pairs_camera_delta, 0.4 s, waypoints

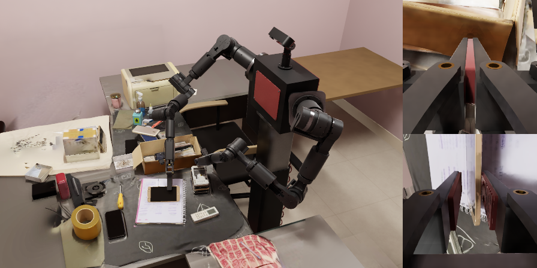R -151 251 1797, 1 98 -19, -1 19 98, 19. L -24 140 1956, -39 13 91, 87 -27 41, 0. Camera 1282, 0 -83 -56

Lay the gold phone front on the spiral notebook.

R: position x=-1 y=+2 z=+22 rotation rx=+0.2 ry=+0.1 rz=+0.0 grip=+11 | L: position x=+0 y=+0 z=+0
